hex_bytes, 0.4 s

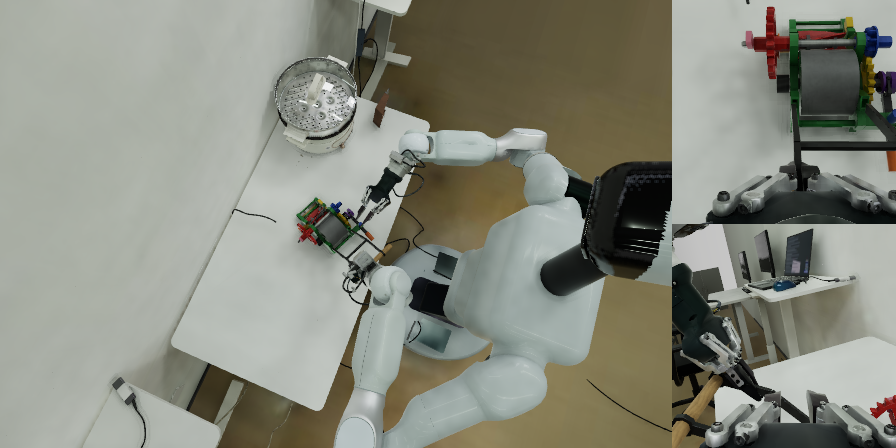R 73 1098 267, -58 22 -78, -76 21 62, 24. L 46 1154 140, -30 90 31, 73 1 68, 6. Camera 1336, 0 97 23, 100 0 0

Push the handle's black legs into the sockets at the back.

800800800800800800BE28068118527EE811816FFF
